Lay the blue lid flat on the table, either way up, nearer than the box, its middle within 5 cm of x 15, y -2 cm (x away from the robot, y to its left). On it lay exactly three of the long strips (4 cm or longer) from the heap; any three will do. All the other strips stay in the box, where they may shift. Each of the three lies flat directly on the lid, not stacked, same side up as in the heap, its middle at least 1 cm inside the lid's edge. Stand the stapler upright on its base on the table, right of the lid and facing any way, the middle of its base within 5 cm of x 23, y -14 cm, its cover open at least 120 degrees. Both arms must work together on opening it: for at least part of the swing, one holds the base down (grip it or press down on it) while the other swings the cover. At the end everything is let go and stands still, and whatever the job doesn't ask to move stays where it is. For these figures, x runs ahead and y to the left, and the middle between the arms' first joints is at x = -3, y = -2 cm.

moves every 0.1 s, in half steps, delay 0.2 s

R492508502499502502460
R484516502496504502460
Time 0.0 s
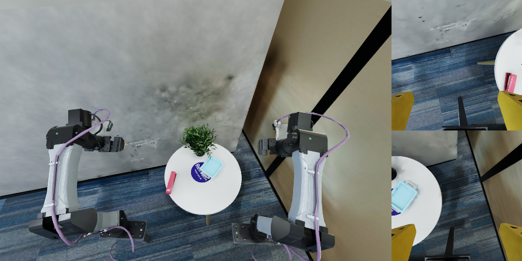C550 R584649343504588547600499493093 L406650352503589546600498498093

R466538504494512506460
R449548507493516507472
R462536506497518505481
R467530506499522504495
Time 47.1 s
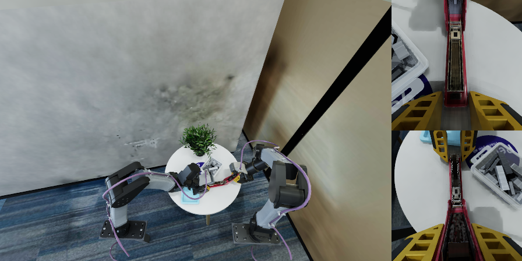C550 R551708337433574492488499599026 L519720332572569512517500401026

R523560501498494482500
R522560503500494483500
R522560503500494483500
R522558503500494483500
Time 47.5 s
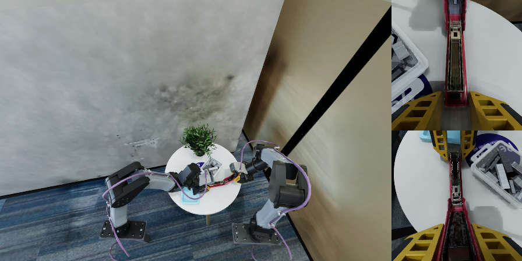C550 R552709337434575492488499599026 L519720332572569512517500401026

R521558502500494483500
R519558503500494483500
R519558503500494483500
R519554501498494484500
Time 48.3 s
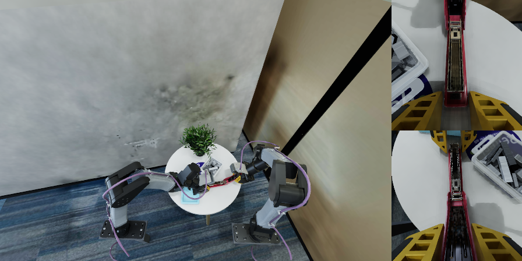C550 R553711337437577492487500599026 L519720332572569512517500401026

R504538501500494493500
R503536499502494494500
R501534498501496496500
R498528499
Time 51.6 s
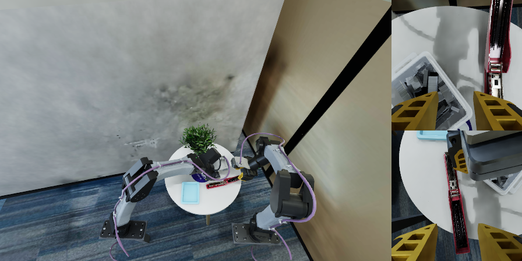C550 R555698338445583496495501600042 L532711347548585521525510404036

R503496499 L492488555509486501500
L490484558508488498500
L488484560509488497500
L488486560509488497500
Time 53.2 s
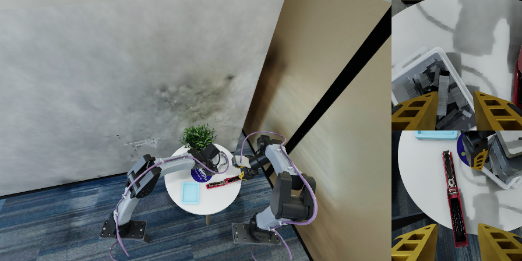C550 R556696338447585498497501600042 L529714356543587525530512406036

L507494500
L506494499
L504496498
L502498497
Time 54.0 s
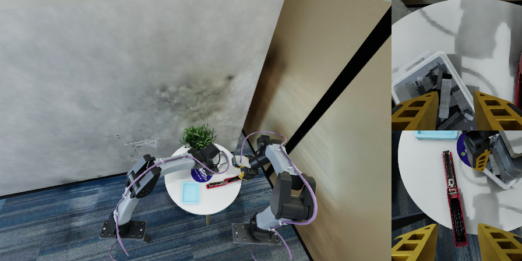C550 R556696338447585498497501600042 L530713356544586526531513406036

L499500494
L498500496
hold
L499492497497488498483
L502486497495478497483
L505482496489462495491
L507480493486452493500
L512478489484446492500
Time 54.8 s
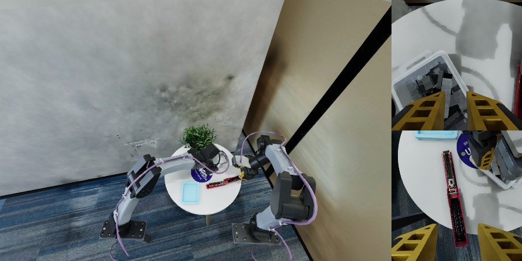C550 R556696338447585498497501600042 L529713357543586528537511408020

L512480489481442492500
L508488491481440492500
L503502495481440497500
L495520497483454503500
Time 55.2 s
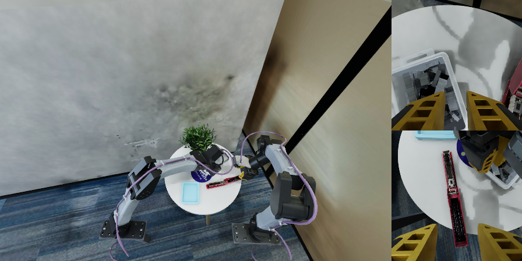C550 R556696338447585498497501600042 L532710355542585532554504416020

L492532497486468507500
L486538495489480509500
L488532497490488510500
L492524497494492508500
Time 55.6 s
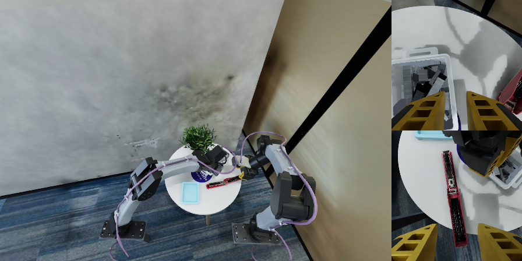C550 R556696338447585498497501600042 L533710355538586534569498428020

L492520497494492508500
L494518498496492507500
L494518498497494508500
L494518498497494508500
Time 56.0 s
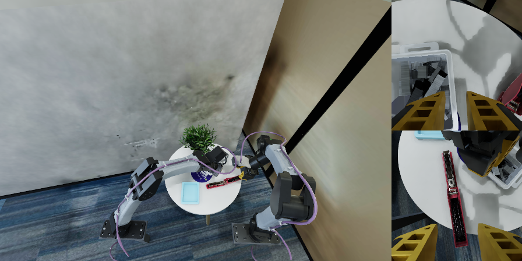C550 R556696338447585498497501600042 L532711355537587533570498429020

L497516498497494508500
L498510496497496505500
hold
hold
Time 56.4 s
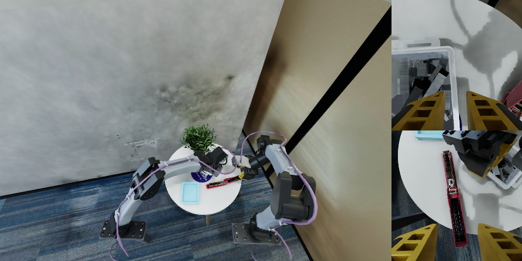C550 R556696338447585498497501600042 L532714355533588533572499431020

hold
L502496501
L502496501
L502496501
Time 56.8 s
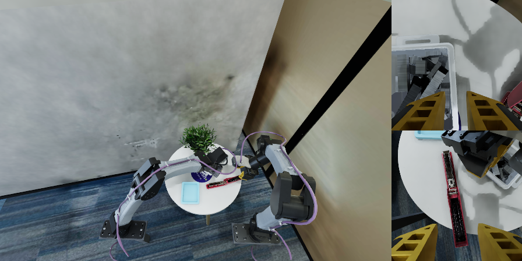C550 R556696338447585498497501600042 L531714354532589533573499431020

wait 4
L500502500
L500508500
L500512500499500502500
L500516500
L498518499
L499518497
L503516495499502502500
L505516489
L508516484499504502500
L511514481
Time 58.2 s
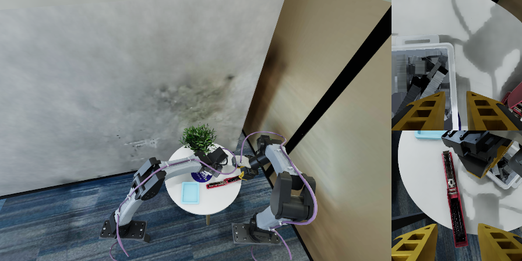C550 R556696338447585498497501600042 L531714354532589532573499431020

L509512487
L508512488499504502500
L507512486
L507514486
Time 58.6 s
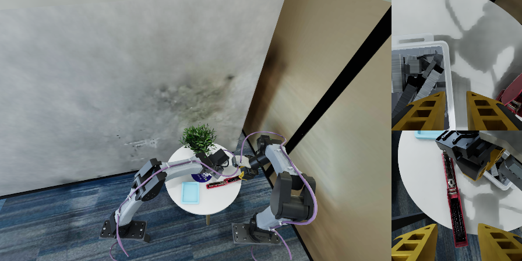C550 R556696338447585498497501600042 L533714352532589532571499430020

L508512484499504502500
L505514489
L502514494
L499512497
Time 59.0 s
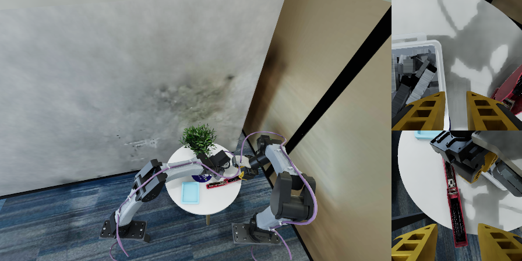C550 R556696338447585498497501600042 L534714350533589532570499429020

L498512499
L498512499
L498512499
L498512499
L498510499
L498510499
L498510499
L498510499
L498510499
L497508501
L496508499
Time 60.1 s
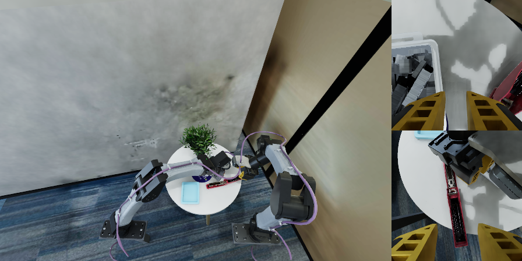C550 R556696338447585498497500600042 L535715350533589532570499428020

L496508499
L496508499
L496506499
L497506498
L495506497
L496496499500500500500
L497488501
L495484504501500498500
L493478510502498497500
L489478517
L484478523502494497500
L482482526501494498500
L481484528501494498500
L480490525500494500500
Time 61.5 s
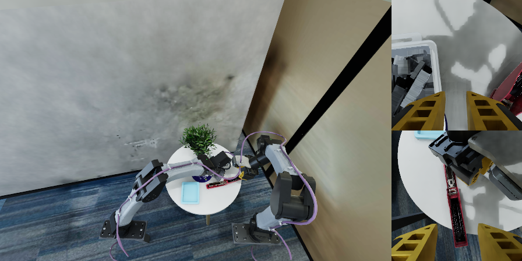C550 R556696338447585498497500600042 L535715350533589532570499428019

L482498519
L484500516
L484504513499496502500
L484510513498496503500
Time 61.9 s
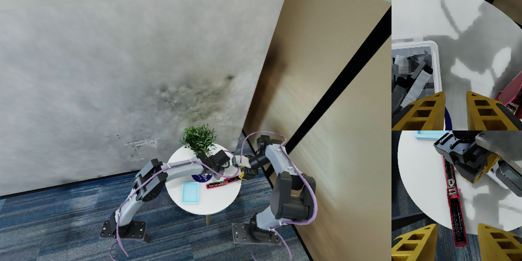C550 R556696338447585498497500600042 L534715352533589532571499429019

L485512512
L484516513497496505500
L484514513
L482514512
L482514512497498505500
L482514512497498505500
L482514512497496505500
L482514512497496505500
L483514510497498505500
L484512509
L485512504
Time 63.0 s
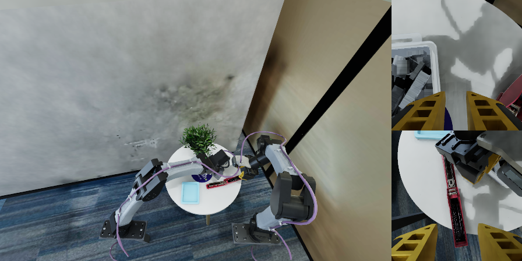C550 R556696338447585498497500600042 L534715352533588533571499430019

L490510500
L491510499
L492508497
L493508496
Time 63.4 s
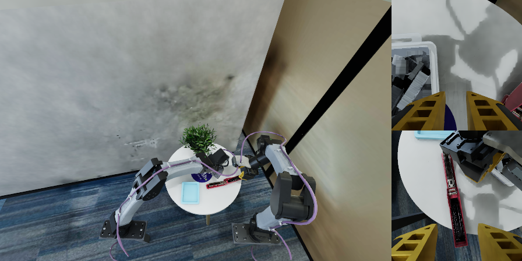C550 R556696338447585498497500600042 L533716354533589533572499430019

L492508497
L493508496
L493508496
L492508497
L492508497
L492508497
L492508497
L495492497500500500500
L497478498501500498500
L498460499503500495500
L500444500504500491500
L500444500504500491500
L500446500504500491500
L500446500506500492500
L500446500506500492500
L501446498506500492500
L501446498506500492500
L501448498506500492500
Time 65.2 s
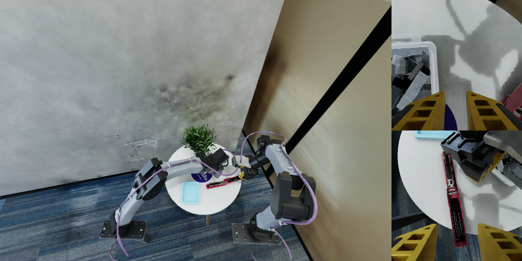C550 R556696338447585498497500600042 L533716354533589532572499430019

L507448500506500492500
L515450503507500490500
L521454505508500488500
L523462506508500488500
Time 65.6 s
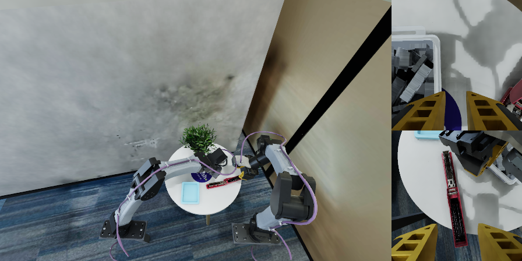C550 R556696338447585498497500600042 L530715353531590531572500431019

L521470505507500490500
L519480503506500492500
L518486505504500493500
L517486507504500493500
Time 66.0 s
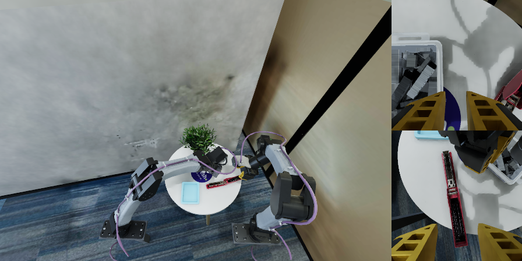C550 R556696338447585498497500600042 L530711353532589532572499431019

L514488507504500493500
L509496504
L504500501
hold
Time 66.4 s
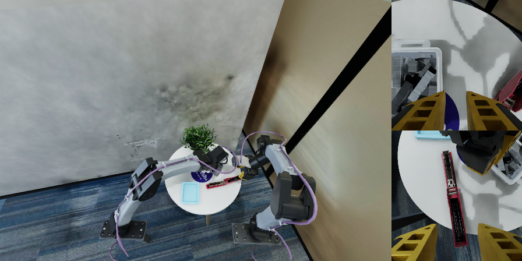C550 R556696338447585498497500600042 L532709354535587534572498431019

L499504497
L499504497
L499504497
L499504497
L499504497
L499504497
L499504497
L498504499
L498504499
L498504499
L491504503498500503500
L483504508497498505500
L474504514497498508500
L467504516496498509500
L465508515496498509500
L463510516495498511500
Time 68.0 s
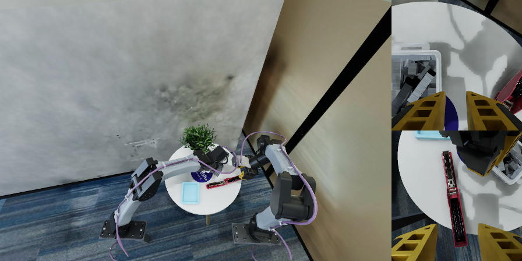C550 R556696338447585498497500600042 L533709354536587535572498431019

L467516514495498511500
L470522509495500511500
L473526504494500513500
L473526504495500511500
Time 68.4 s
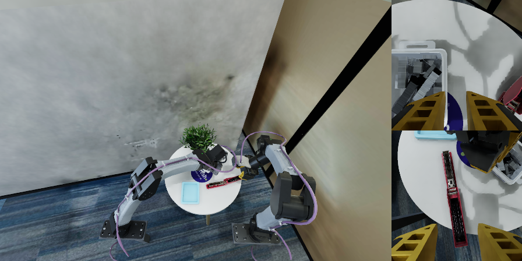C550 R556696338447585498497500600042 L531709356534587534573499432019

L473530504494500513500
L473536504493500514500
L473536504494500513500
L473536504494500513500
L475536505494500513500
L475536505494500513500
L475536505494500513500
L476534503494500513500
L482532502495500511500
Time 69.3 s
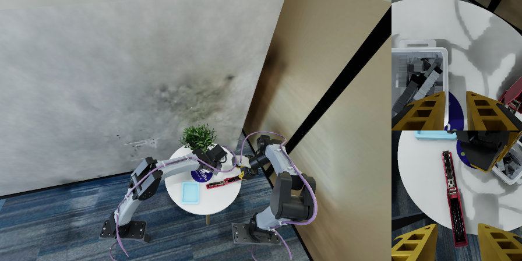C550 R556696338447585498497500600042 L530710356533588534573499432019

L488530497494500508500
L495520497497502505500
L499508497
hold
